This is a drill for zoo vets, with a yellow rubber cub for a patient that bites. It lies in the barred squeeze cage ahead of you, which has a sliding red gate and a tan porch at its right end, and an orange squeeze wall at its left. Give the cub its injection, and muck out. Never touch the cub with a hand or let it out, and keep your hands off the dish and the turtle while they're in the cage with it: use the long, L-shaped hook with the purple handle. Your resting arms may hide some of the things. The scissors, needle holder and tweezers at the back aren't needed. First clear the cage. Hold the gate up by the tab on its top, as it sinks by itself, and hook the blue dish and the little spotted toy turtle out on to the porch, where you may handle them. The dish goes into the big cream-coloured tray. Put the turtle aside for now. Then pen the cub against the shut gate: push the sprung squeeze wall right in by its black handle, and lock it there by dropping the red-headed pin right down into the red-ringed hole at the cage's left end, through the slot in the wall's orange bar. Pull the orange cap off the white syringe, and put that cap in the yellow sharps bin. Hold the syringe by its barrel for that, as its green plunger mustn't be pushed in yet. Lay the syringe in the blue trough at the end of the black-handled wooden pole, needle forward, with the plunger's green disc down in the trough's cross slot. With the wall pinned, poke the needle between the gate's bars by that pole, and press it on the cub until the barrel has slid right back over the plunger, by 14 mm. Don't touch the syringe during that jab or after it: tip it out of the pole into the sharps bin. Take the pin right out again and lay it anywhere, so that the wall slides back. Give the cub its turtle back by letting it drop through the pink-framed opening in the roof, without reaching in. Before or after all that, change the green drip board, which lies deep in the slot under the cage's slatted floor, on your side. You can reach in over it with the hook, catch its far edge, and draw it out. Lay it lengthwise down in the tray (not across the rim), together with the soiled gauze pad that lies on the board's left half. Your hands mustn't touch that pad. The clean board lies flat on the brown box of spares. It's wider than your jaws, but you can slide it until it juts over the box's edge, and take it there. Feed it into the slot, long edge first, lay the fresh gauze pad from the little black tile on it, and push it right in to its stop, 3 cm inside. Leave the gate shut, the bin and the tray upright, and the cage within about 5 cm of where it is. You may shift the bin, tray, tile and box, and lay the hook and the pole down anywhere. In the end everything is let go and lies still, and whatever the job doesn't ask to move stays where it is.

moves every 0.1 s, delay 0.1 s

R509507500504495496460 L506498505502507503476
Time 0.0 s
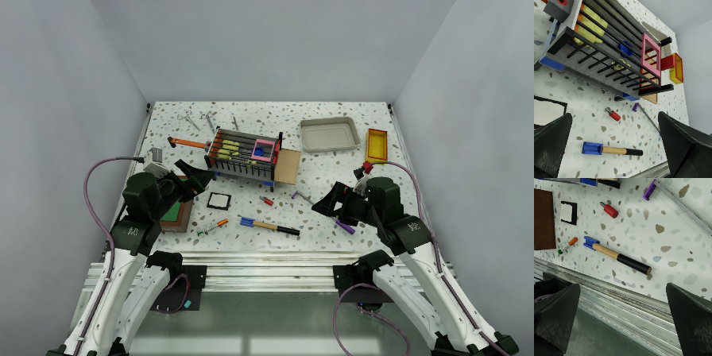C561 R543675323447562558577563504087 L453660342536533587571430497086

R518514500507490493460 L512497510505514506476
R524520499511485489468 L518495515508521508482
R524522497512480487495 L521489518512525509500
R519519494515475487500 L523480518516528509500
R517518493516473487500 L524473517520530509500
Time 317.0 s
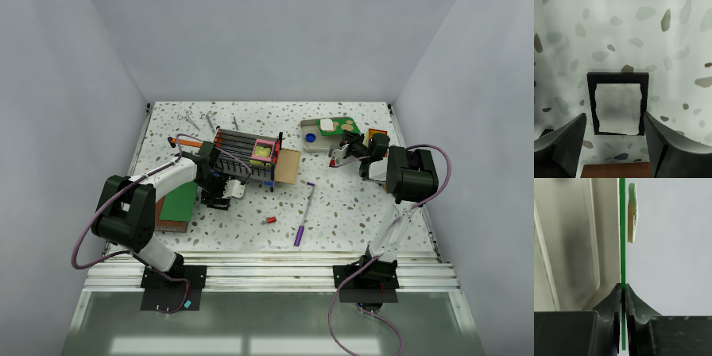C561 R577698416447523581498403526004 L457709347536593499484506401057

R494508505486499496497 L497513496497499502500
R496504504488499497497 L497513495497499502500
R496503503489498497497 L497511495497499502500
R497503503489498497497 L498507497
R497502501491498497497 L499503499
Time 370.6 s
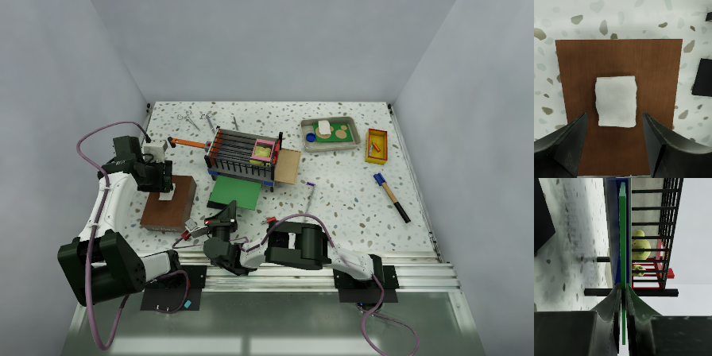C561 R470692338493503600502400503004 L412688348502588547600501495054

R500503499
R500502499
hold
hold
hold
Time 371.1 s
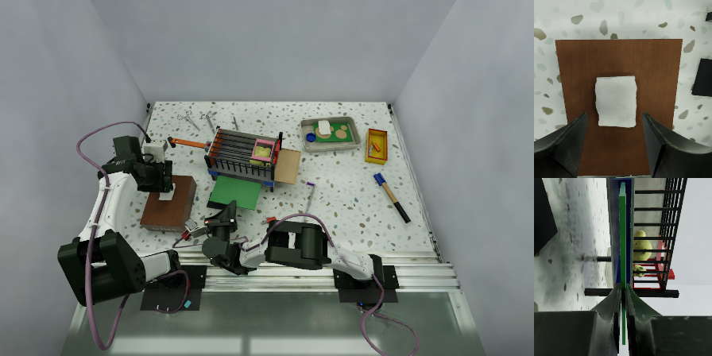C561 R471693338494503600501400503004 L412688348502588547600501495054

hold
L501505500
L502510501
L502513502
L501511505
L500506507
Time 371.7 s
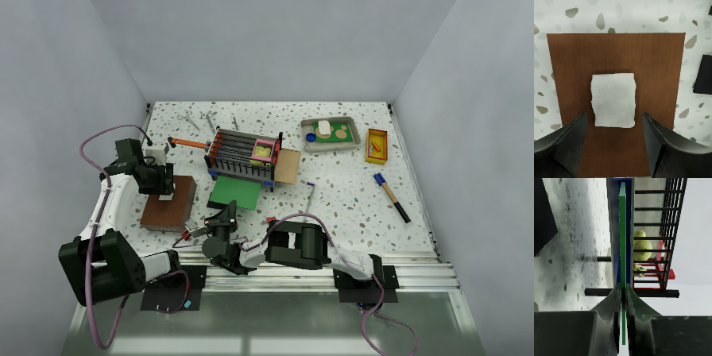C561 R471693338494503600501400503004 L413692346502589545600500495054

L500506508
L500508507
L500511506
L500511506
L500508506
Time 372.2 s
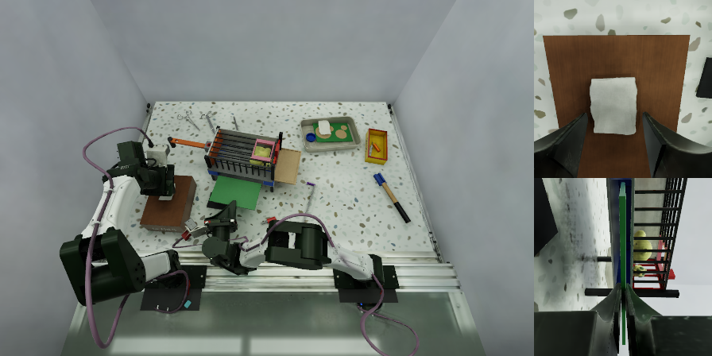C561 R471693338494503600501400503004 L412694347502589546600500495054

L500504506
L500502506
L501502505
L501502505
L501502504
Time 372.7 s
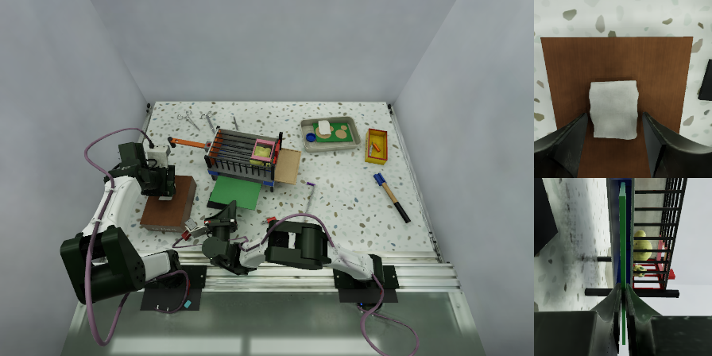C561 R471693338494503600501400503004 L412695347502588547600500495054

L500502504
L500501502
hold
hold
hold
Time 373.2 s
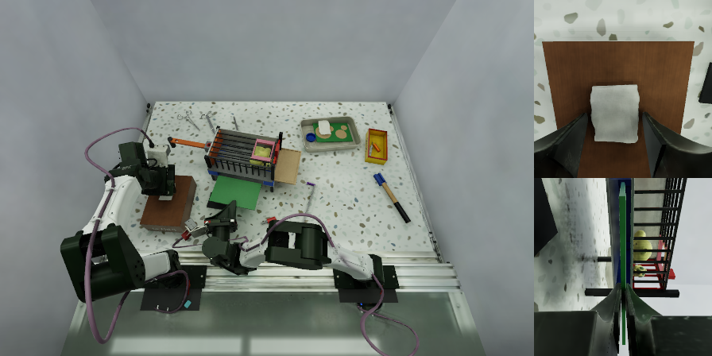C561 R471693338494503600501400503004 L412695348502588547600500496054

hold
L500501500499501501494
L500501500499501501494
L500501500499500501495
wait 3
L498500500499500501488
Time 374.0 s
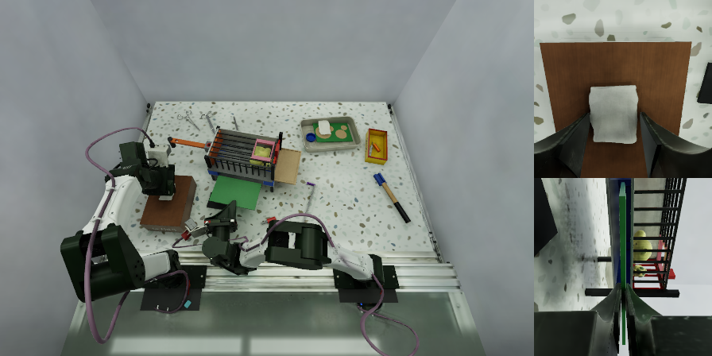C561 R471693338494503600501400503004 L413695348503588547600500495049

L498500500499500501488
L498500499499500501491
L498500499499500501492
L498500499499500501492
L498501499499500501492
L498500499
L498500499
L498500499
hold
hold
L498500499
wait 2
L498500499
hold
L498486499
L499471499
L512464500500502501490
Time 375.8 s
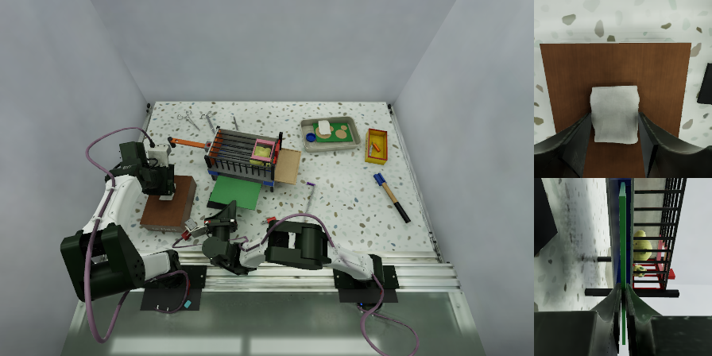C561 R471693338494503600501400503004 L413695348503588547600500495046

L526461502503505501490
L533469500503506500490
L537474497503506499490
L537475499504504499490
L539475502505505499490
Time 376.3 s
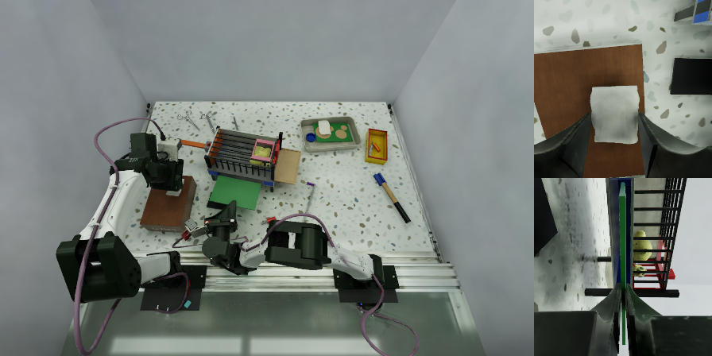C561 R471693338494503600501400503004 L425687349507588546599500485045

L542475504506505499490
L541474505507505499490
L540474506507504499490
L541475507507504499490
L541475508507504499490
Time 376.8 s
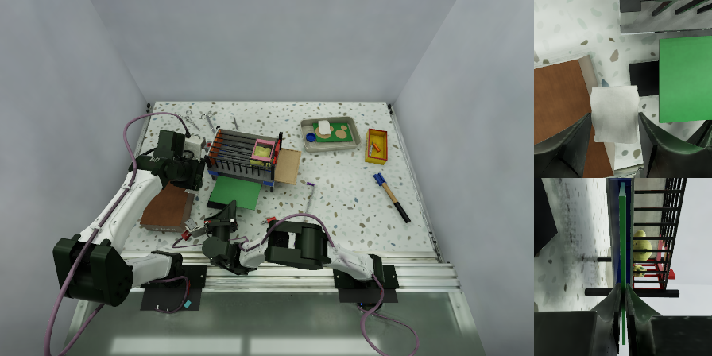C561 R471693338494503600501400503004 L443683350514587548596500472045

L538478508507503498490
L526481508506501498490
L521482509506500498490
L519480511506500498490
L520480511507501498490
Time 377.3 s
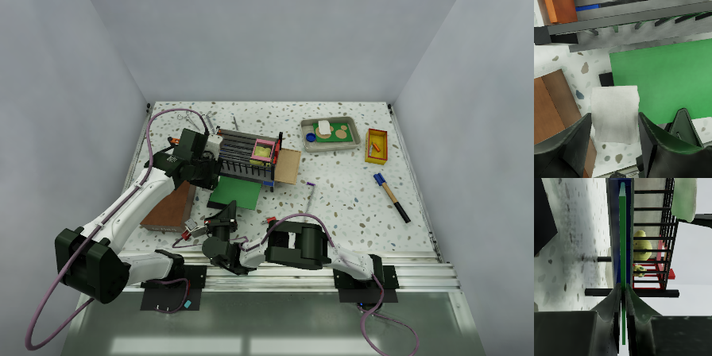C561 R471693338494503600501400503004 L455681350517586548594500466045

L519480510507501498490
L515481509507500498490
L512482510506500498490
L511482510506500498490
L510482510506500498490
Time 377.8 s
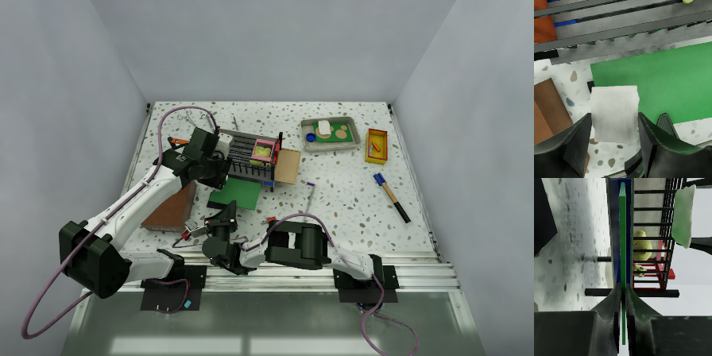C561 R471693338494503600501400503004 L460679350519585549593501463045

L511482509506500497490
L511482509506500497490
L508483509506499497490
L505483509506499498490
L503483509506499498490
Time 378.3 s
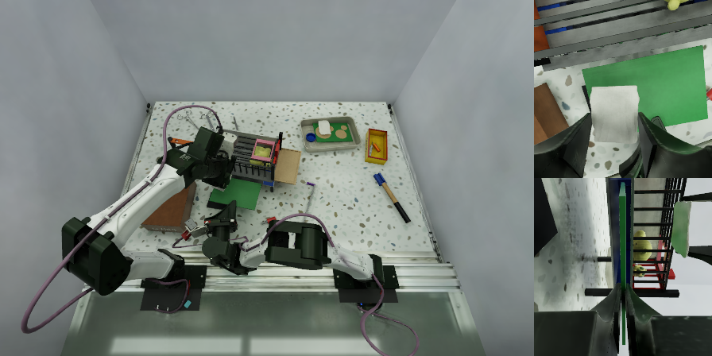C561 R471693338494503600501400503004 L463679351520585549593500462045

L502483509505499498490
L503483509505499498490
L503484508505499498490
L502487506505499498490
L500492503503499499490
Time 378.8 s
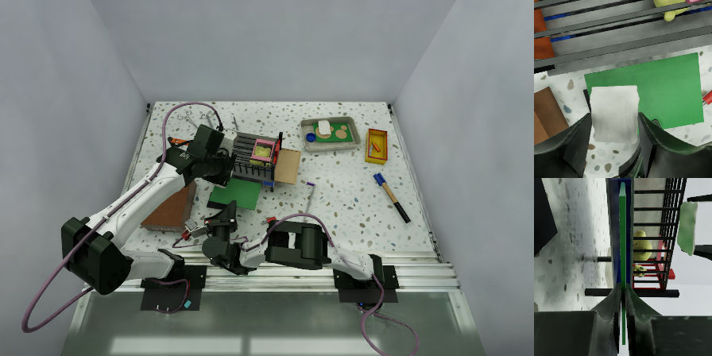C561 R471693338494503600501400503004 L464676353520583551593501463045

L500495501
L500495500
L500496500
L500496500
L500497500
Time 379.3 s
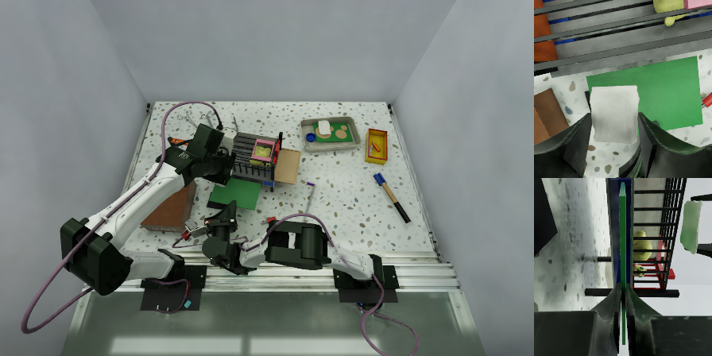C561 R471693338494503600501400503004 L464675353520582553593501463045

hold
hold
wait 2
R500500503501500501497
R500500506
R499501508
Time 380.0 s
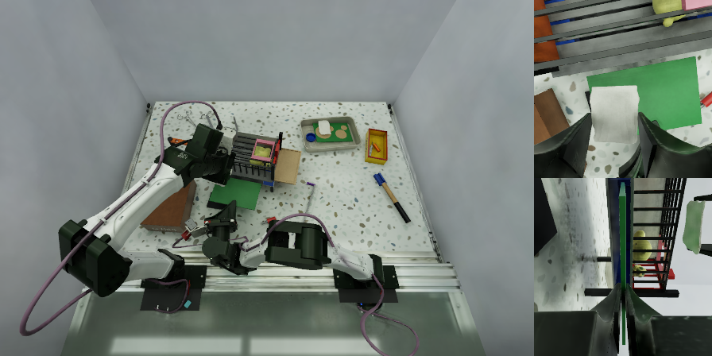C561 R471693338493503600501400503004 L464675353520582553593501463045

R500501510
R500500512
R500500513501501502497
R500500510
R500501510
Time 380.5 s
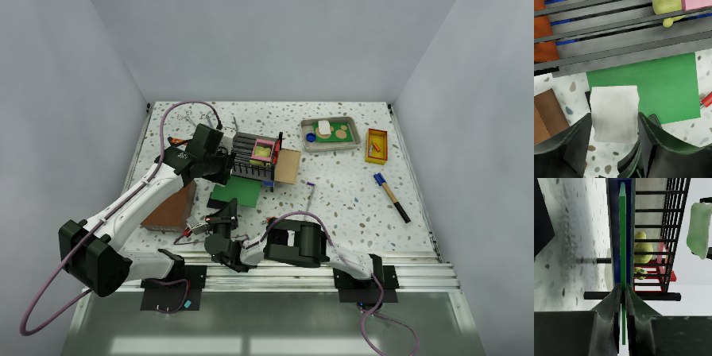C561 R471694340494503600501400503004 L464675353520582553593501463045

R500500510
R500498509501500502497
R501498509
R502499508
R501499507
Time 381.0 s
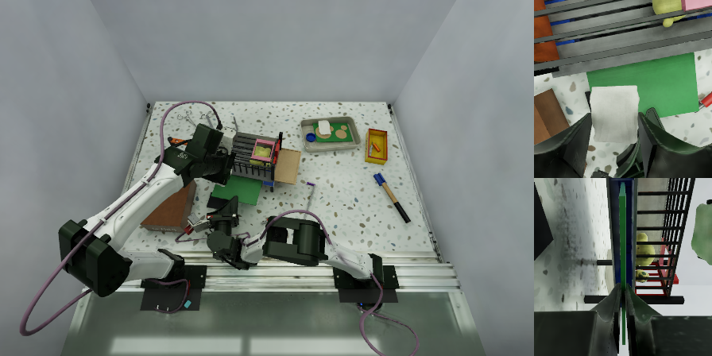C561 R472694343494502600501400502004 L464675353520582553593501463045

R501500505 L500501500500500500504
R501500504 L500500500500501500490
R501500503 L500500500500501500493
R501500503 L500501500500500500493
R501500503 L500501500500500500493
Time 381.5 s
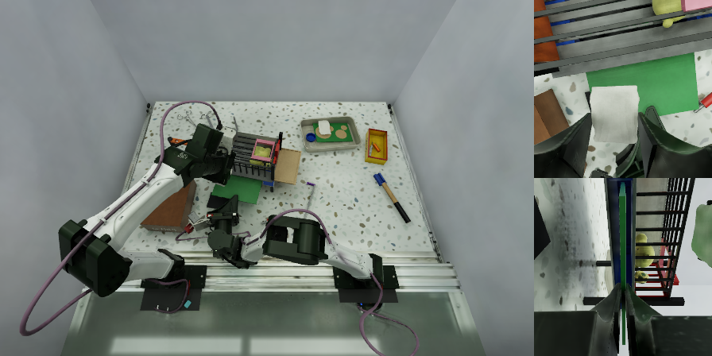C561 R472694344494502600502400502004 L464675353520582553593501463045

R501501502
hold
hold
hold
hold
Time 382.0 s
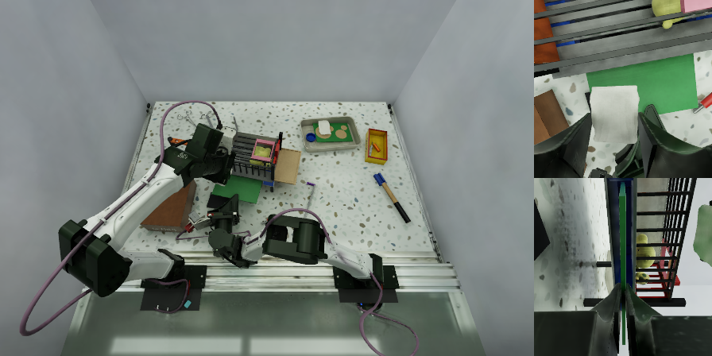C561 R472694344494501600502400502004 L464675353521582554593501463045

hold
L497511499494494502490
L494522500489488504490
L493531502488485504490
L491535501488485505490
L489531500491486504490
L490525499494489503490
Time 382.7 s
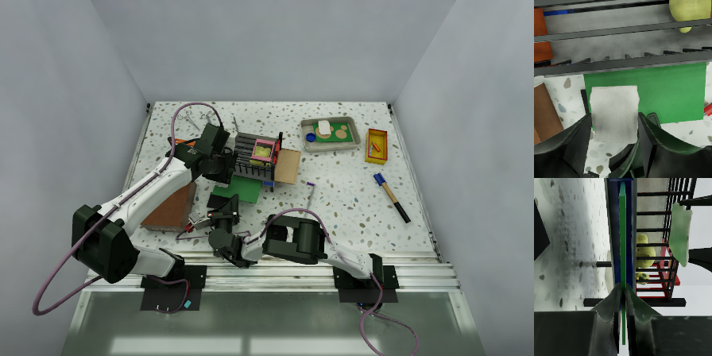C561 R472694344494501600502400502004 L464682355513587548596500474045

L491524498495492503490
L491525496496494503490
L491525496496495503490
L491524495496496503490
L492523496496496503490
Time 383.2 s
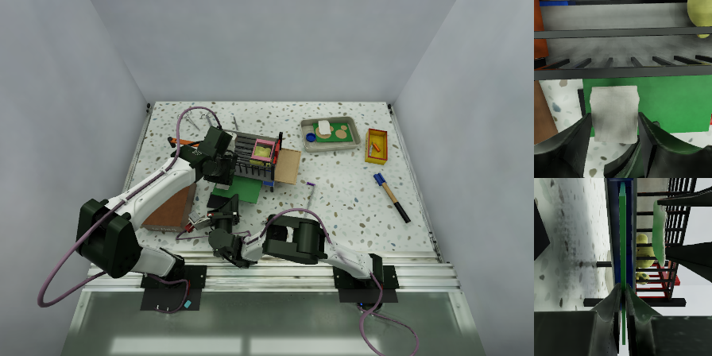C561 R472694344494501600502400502004 L464687355511588547598499478045

L492520497497497503490
L494518498498498502490
L496516499499499502490
L496515498
L495513497498499502504
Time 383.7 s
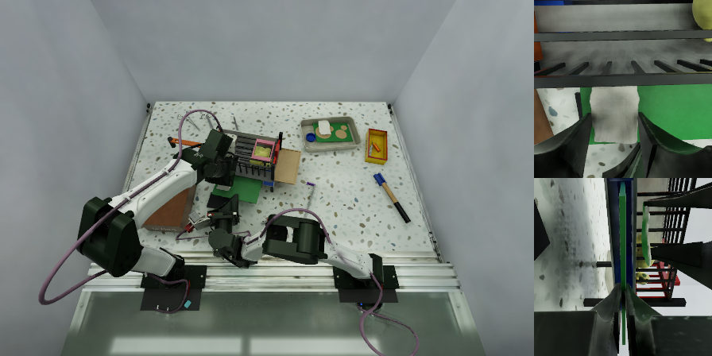C561 R472694344494501600502400502004 L464689356512587548598499479045

L494513496497499503490
L493513495496499503493
L493514494496499503493
L493514494496499503493
L493512494496499503490
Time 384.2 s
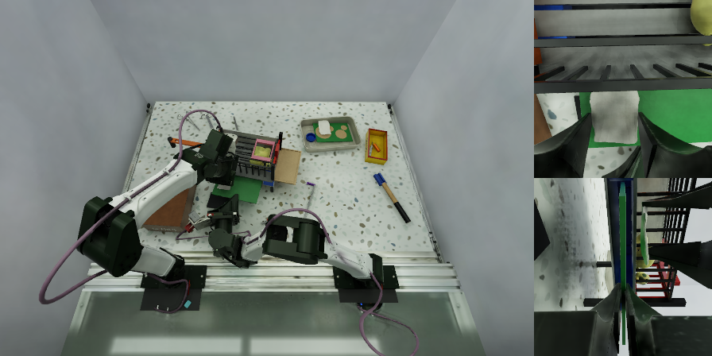C561 R472694344494501600502400502004 L464690355511587548598499479045

L495508496498499502490
L496503498
L497501499
L498499500
L498499500
